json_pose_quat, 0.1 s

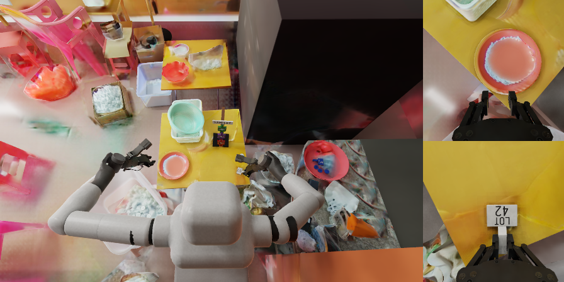R 404 -221 18, 12 33 -94, 94 -35 0, 11. L 425 336 206, 40 -41 -82, -72 -70 0, 30. Camera -83 4 1414, 46 -1 -89, -2 -100 0
{"right": {"position": [0.404, -0.221, 0.018], "rotation": [0.102, -0.810, -0.560, -0.144], "gripper": 0.011}, "left": {"position": [0.425, 0.336, 0.206], "rotation": [0.119, 0.878, -0.372, 0.277], "gripper": 0.030}}

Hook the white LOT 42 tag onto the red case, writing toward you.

{"right": {"position": [0.405, -0.221, 0.026], "gripper": 0.000}}
